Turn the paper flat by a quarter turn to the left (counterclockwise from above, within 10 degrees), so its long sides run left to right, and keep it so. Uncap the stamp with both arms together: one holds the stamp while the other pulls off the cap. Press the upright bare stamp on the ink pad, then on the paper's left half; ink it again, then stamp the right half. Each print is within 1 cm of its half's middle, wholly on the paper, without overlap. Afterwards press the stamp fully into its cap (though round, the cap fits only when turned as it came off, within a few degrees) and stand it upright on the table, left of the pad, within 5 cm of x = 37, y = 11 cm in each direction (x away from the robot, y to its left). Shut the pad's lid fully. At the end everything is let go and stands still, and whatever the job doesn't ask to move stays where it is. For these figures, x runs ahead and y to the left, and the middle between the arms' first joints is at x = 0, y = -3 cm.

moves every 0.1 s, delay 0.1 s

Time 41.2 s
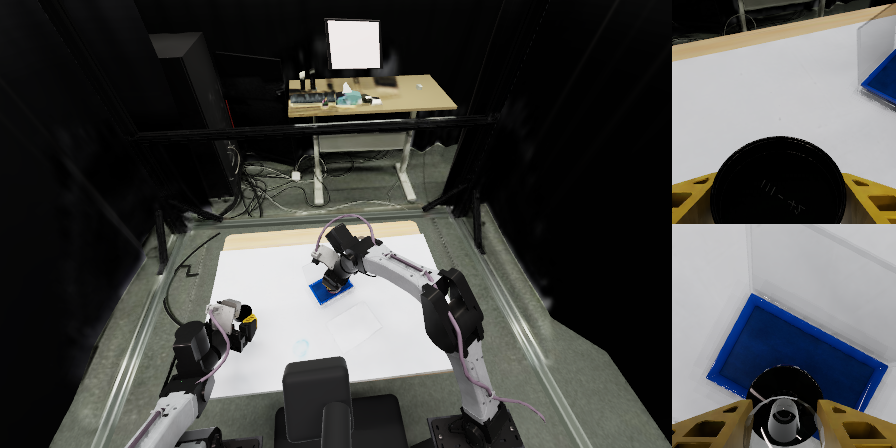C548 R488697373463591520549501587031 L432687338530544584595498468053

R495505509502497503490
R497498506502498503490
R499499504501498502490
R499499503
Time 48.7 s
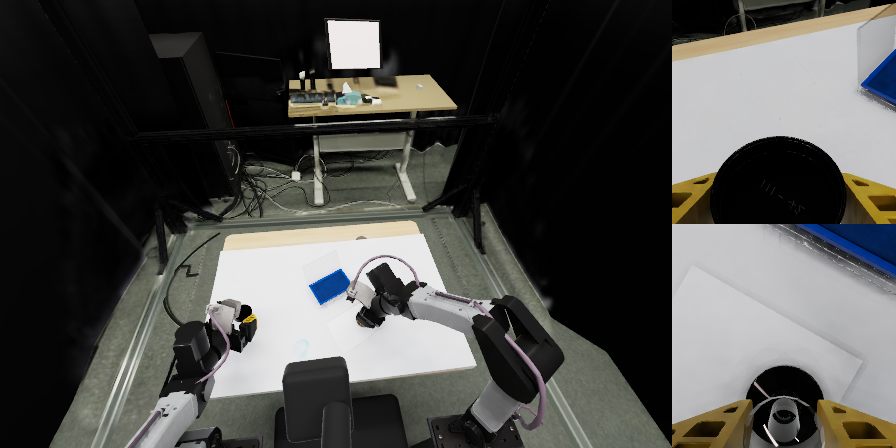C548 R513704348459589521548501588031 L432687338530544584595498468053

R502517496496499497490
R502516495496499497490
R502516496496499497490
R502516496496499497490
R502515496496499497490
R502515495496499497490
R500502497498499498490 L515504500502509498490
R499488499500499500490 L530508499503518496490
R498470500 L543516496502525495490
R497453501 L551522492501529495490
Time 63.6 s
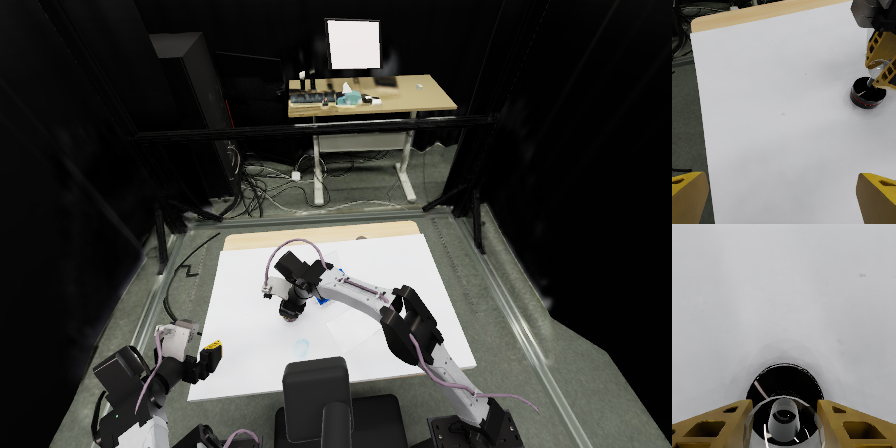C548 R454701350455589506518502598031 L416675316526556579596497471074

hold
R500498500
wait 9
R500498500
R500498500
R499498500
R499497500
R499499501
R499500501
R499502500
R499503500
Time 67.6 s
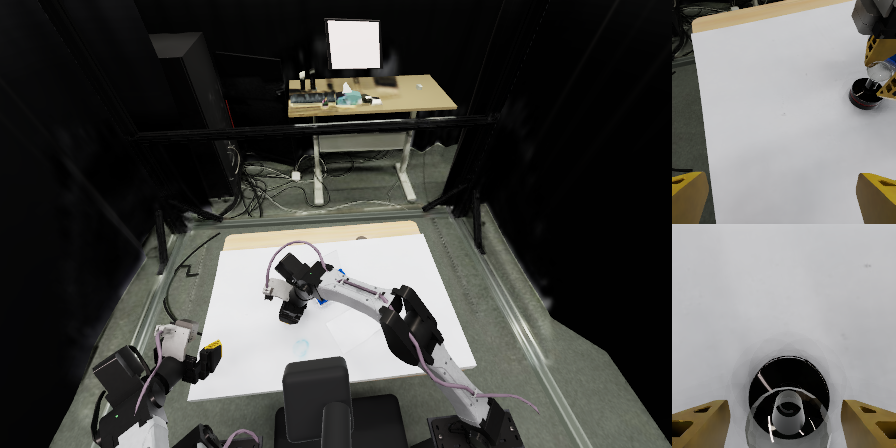C548 R456703349457590505518503598058 L416675316525556579596497471074

R498448504504500510500 L529492530494511504492
R509441504506505514493 L537492539490512505486
R519437502508510518493 L534498540486509506490
R530450501509517518485 L530500540486507507487
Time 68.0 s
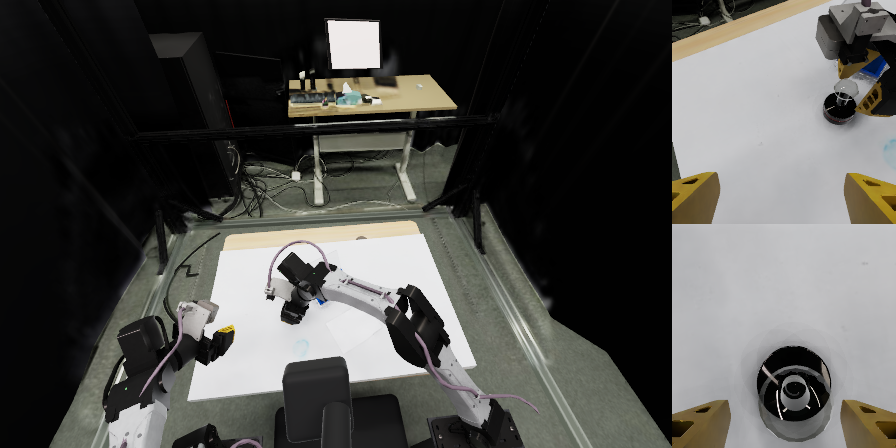C548 R459694348448584512522500598049 L431670329540563567586500449056

R539468503509523516489 L529498541487507509491
R546485504507527513484 L531500542489508509491
R549493505507529512489 L533503541490509509494
R549492508507530512484 L534513539489509509500
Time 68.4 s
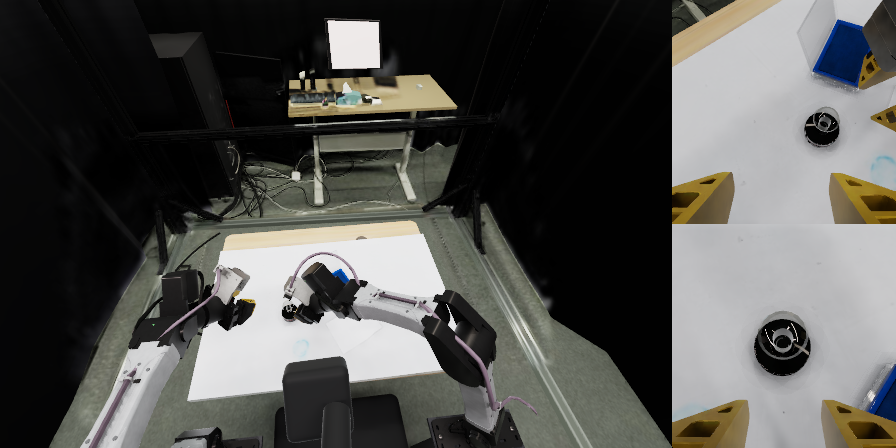C548 R473693346441574531544497590028 L443668345543572554578500437044

R548488510508531513489 L535519538489509509500
R545491513509531513486 L535522539490510509500
R543497515509531513491 L535523539490510509500
R535507517507527511494 L536522539491511509500
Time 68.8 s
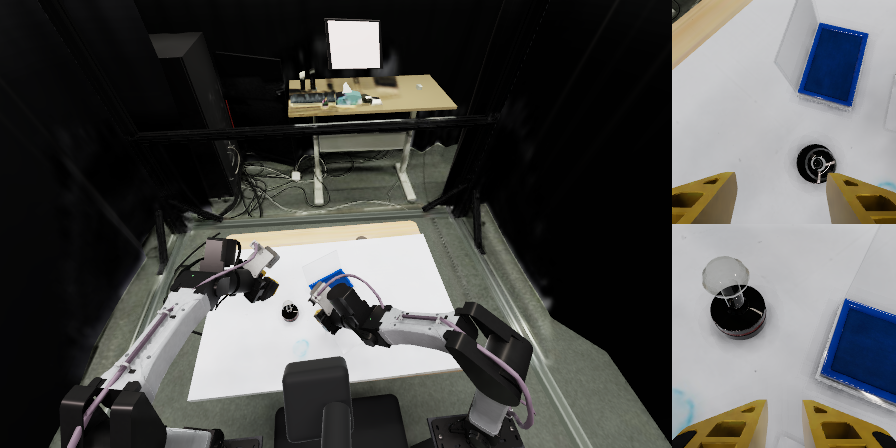C548 R485695347443564551565497576012 L455672358545579542571497429044

R528514519506522509500 L537522539492512509500
R519517520505518507500 L538522539492513509500
R517527520503515504500 L538523539492514510500
R516532519502514503500 L535524535494512509500
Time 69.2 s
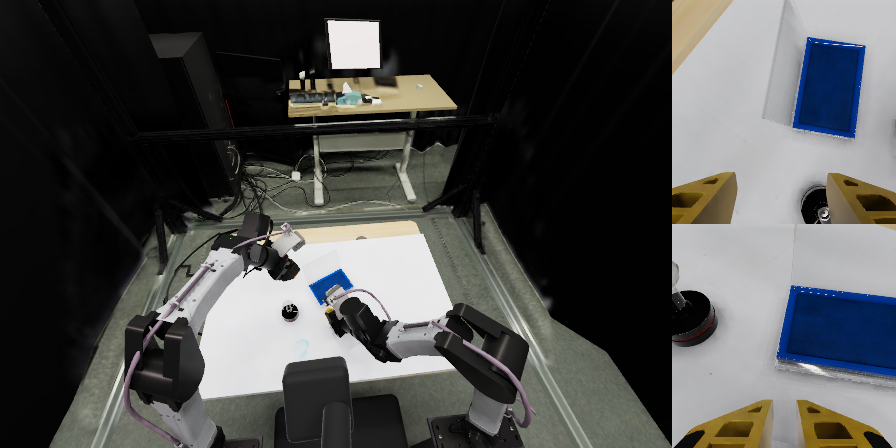C548 R492704351448556565578500563011 L469677374544586526559494420044

R514529519503513503500 L532526532496511507500
R511517515502510502500 L526527526496508506500
R508506512501507501500 L523528524496507506500
R504495511502505502500 L514524513497504505500
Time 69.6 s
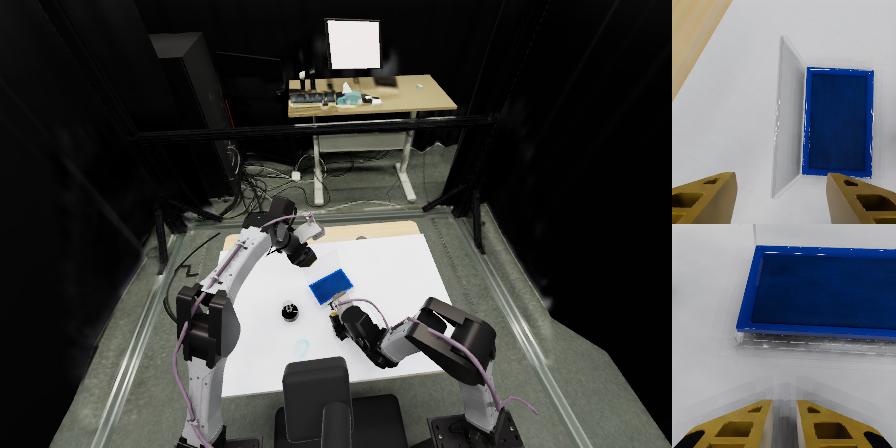C548 R495711353452556568582500557011 L478683384543588520553494415044

R502493511502504502500 L507519505498503504500
R502493510502504502500 L501513498498502504500
R502493510502503502500 L499510498498501503500
R501494509502503502500 L499514496497501504500
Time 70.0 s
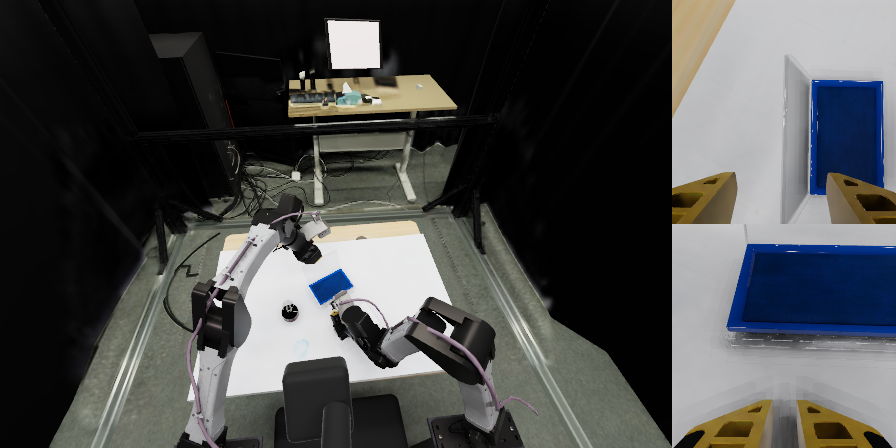C548 R496711354453555569583501555011 L479683385543588520552495415044

R499494507 L499515496497501504500
R497495504 L499514496497501503500
R497496503 L500511497497501502500
R496496503 L500506497
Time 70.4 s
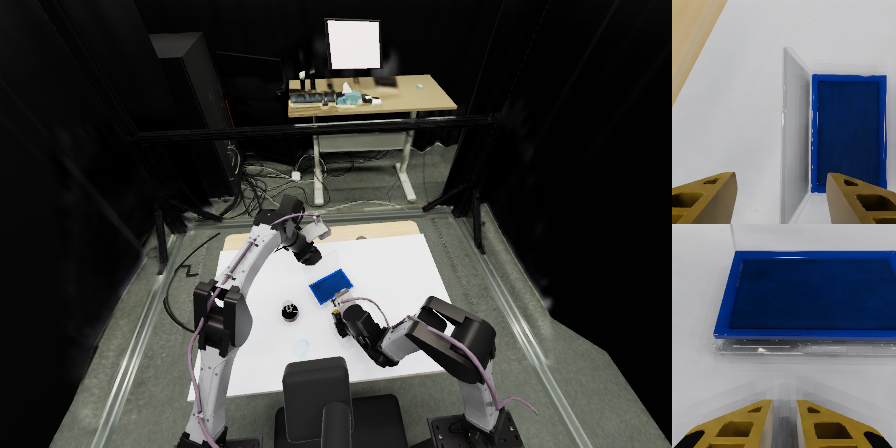C548 R496710355454554570584501554011 L479686384540590517551493414044

R497497502 L500503499
R498498501
L501497501
L501497501
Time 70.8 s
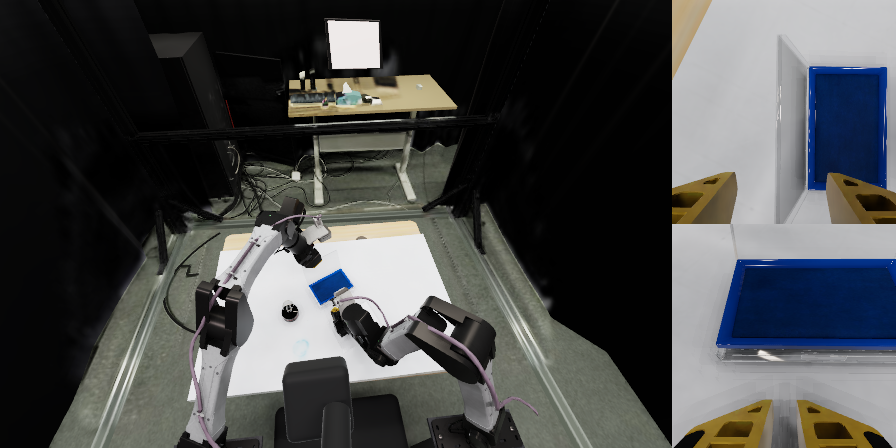C548 R495709355454553571584501554011 L479687384540590517551493414044

L501497501
hold
hold
R497504505 L500511499
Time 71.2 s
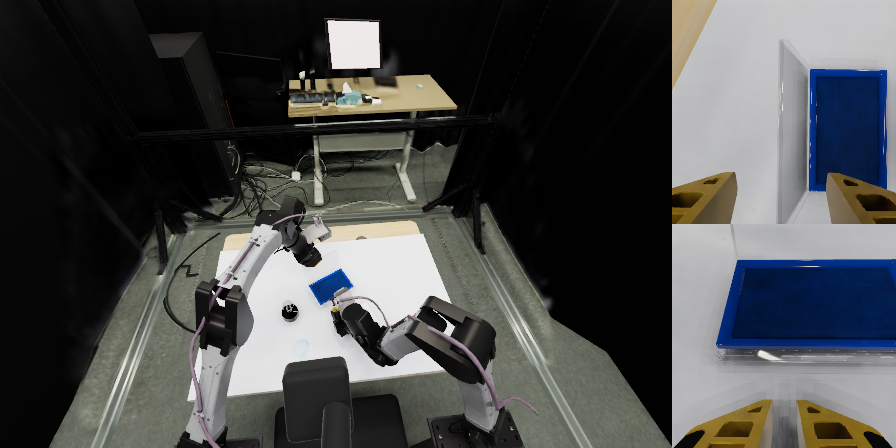C548 R495709355454553571584501554011 L479687384540590517551494414044

R494507509 L500523499
R492507512 L499531497
R492504512 L498529494
R493501511 L499518495
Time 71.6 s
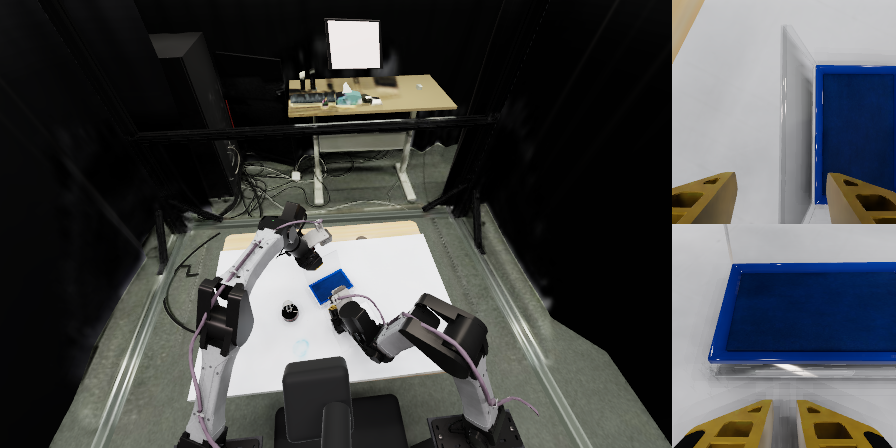C548 R493710360454552572585502553011 L479696385540590517551493414044

R495502508 L500512494
R497504503499497498500 L502506491
R498505499498497498500 L504501488
R499505497498497498500 L507493485
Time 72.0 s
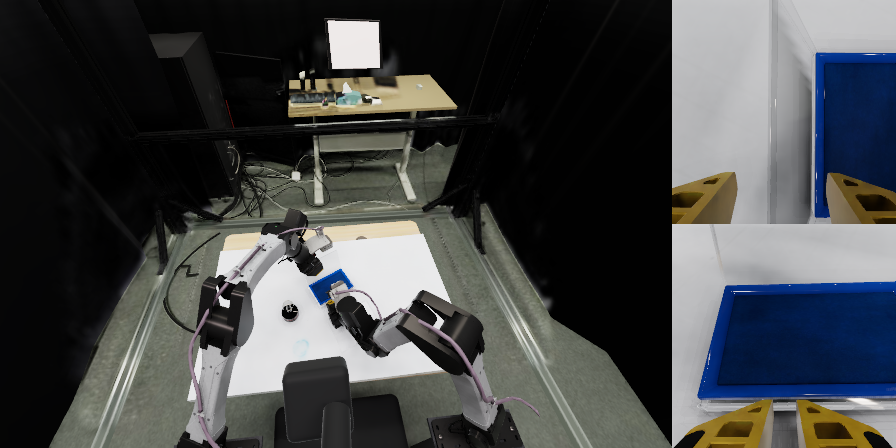C548 R492710362455552573585502552011 L480701383540591515550492414044

R499504497499497498500 L508486482
R499504497499497498500 L509478482504498499500
R499504497499497498500 L509476482504497498500
R499504497499497498500 L509477481503497498500
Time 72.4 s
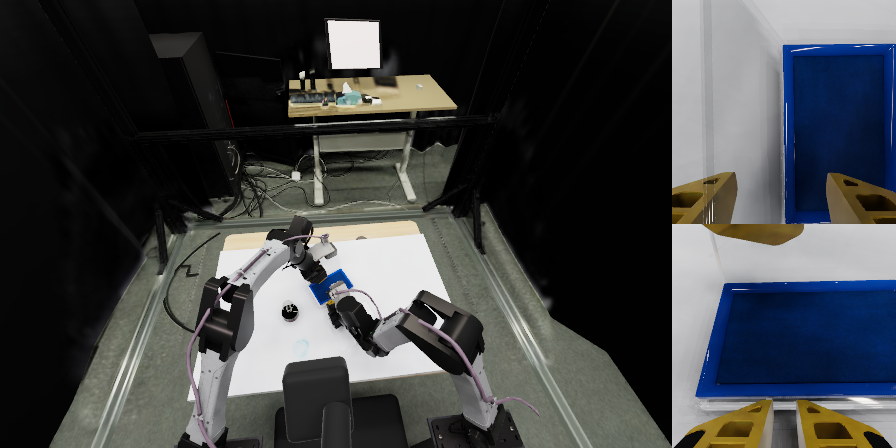C548 R492711362454552572585502553011 L483701378539591514549493413044

R499503498 L510480479502497498500
R506498487 L510484478502497499500
R513493476 L511486478502497499500
R522486468 L510491478502497498500
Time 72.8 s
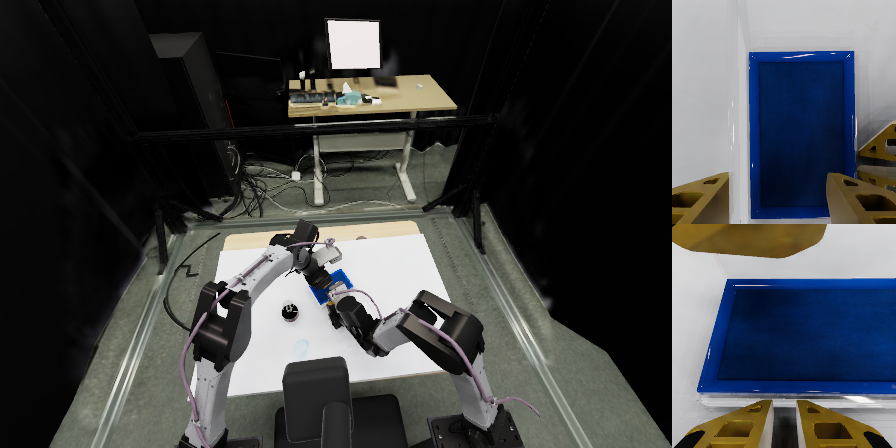C548 R494712360454554570584501554011 L488700371539591515549493413044

R526473468500500501500 L509496479501497498500
R516475478 L504495484501497498500
R517470489499501501500 L502497487501497499500
R522469495497501499500 L502499489501496499500
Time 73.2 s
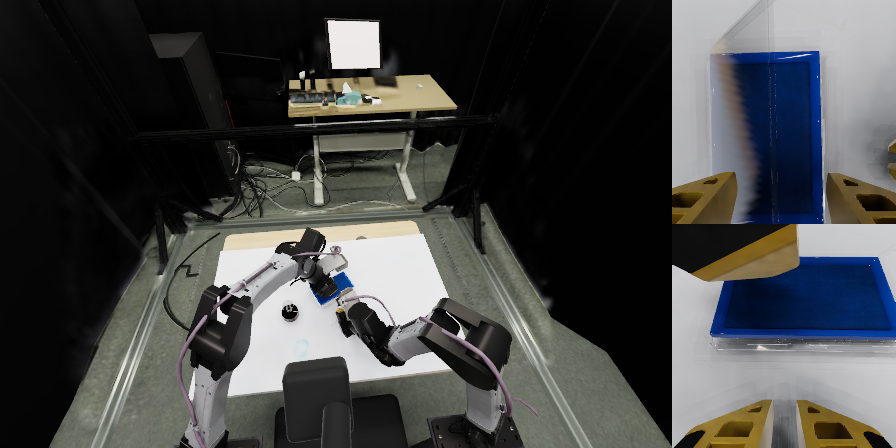C548 R500707353455557569584499555011 L491702367539591515549493413044

R523464498497501500500 L502500489501496499500
R524458505499501502500 L501502489501497499500
R525460505498500500500 L500504489501497499500
R521460506498499501500 L499502491502497499500
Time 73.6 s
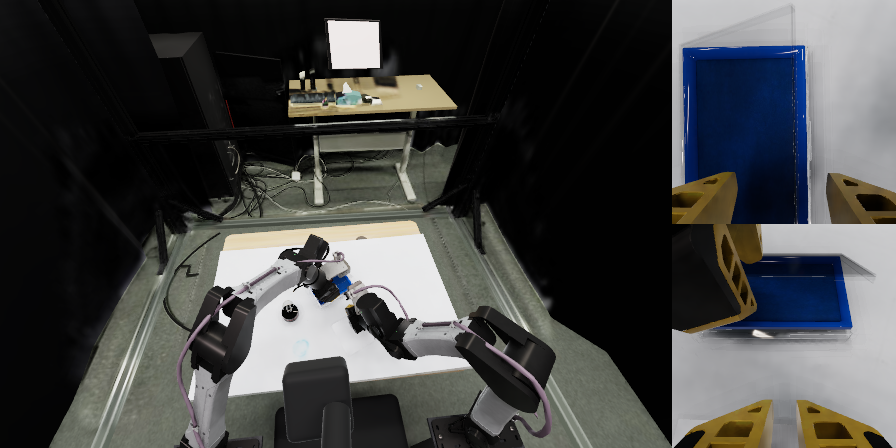C548 R510699353460565564585499553011 L493706364539591515549493413044

R515455509500499503500 L499501492501497499500
R511456510502498503500 L498499494501497499500
R509461508502498503500 L498498496502497498500
R508466506502498502500 L498499496502497499500
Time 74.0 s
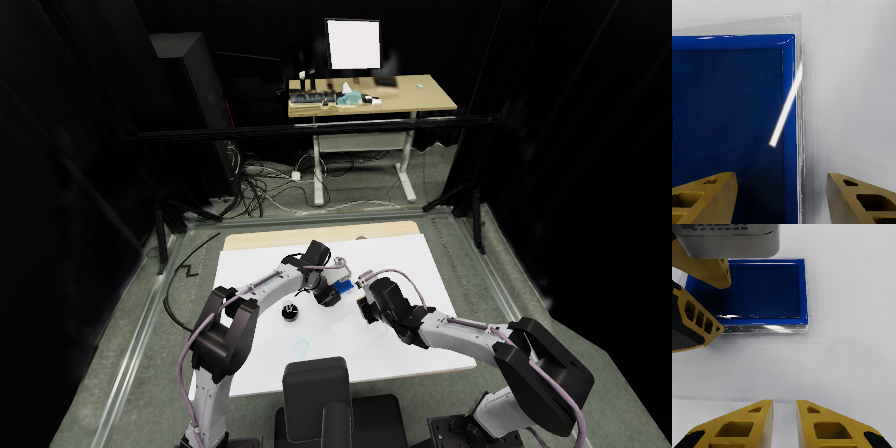C548 R517691355462569561585500553011 L494710363539591516549494413044

R506469505502499502500 L497498495501497499500
R503473505503499503500 L497496496
R499477504505499503500 L497498497
R498482503504499503500 L497500497
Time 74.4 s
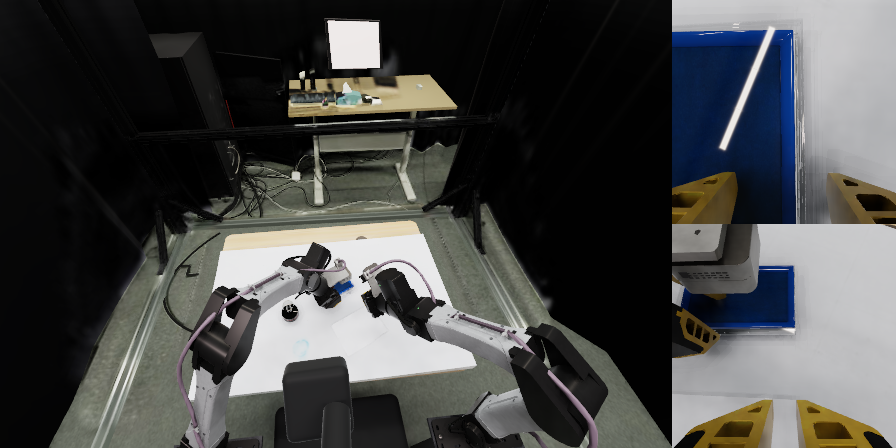C548 R519687356461570560584501554011 L494711363540590516549494413044

R498484502504500503500 L497503496
R498484502504500503500 L497502495
R499484502504501503500 L497504495
R499486502504501502500 L497506495
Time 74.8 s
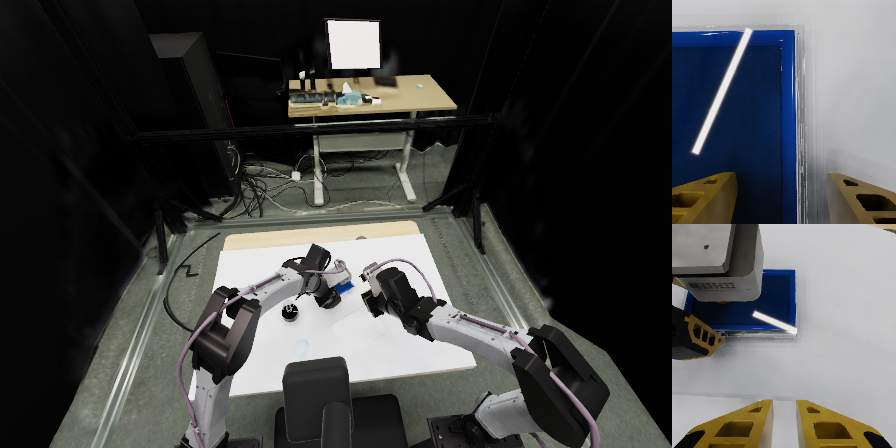C548 R518685356460569560584501554011 L494712363540590517549494413044

R499490502503501502500 L496508495
R500496501 L496508494
L495507493
L495507493498498501500
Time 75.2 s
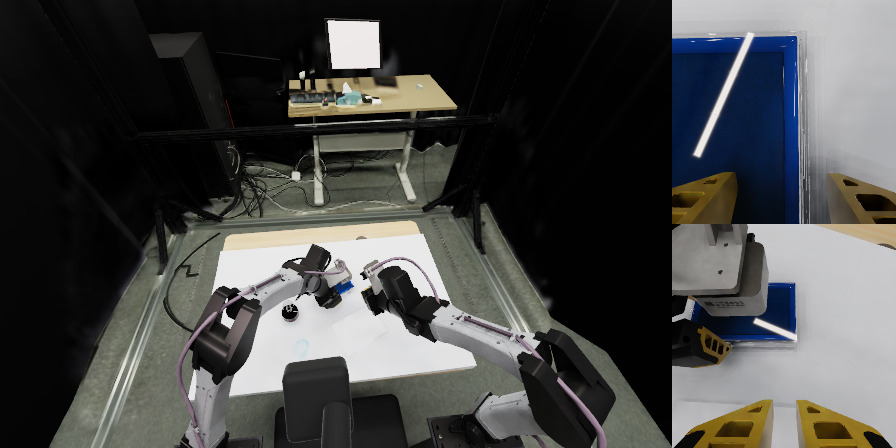C548 R518683357459567562584501554011 L494712363541589518549495413044

L495507493498498501500
L495507493498498501500
L495507493498498501500
R501502499 L495507493498498501500
